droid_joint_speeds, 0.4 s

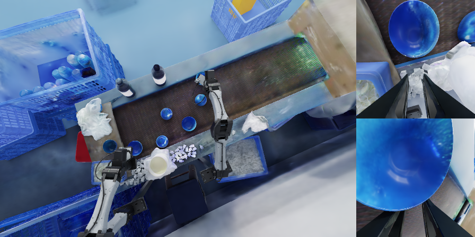R joints -16 156 140 -47 16 -57, 585 -529 38, 35 -39 -85, 49 -70 52, 33. L joints -25 97 70 -58 4 -11, 282 162 104, 4 -10 -99, -25 -96 9, 30. Camera 293 -151 1026, 14 -6 -99, -38 -92 0

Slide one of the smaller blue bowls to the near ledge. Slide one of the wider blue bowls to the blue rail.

[-0.02, -0.18, -0.16, 0.00, -0.03, -0.02, 0.67, 0.00, 0.11, -0.12, 0.23, 0.00, 0.00, 0.71]
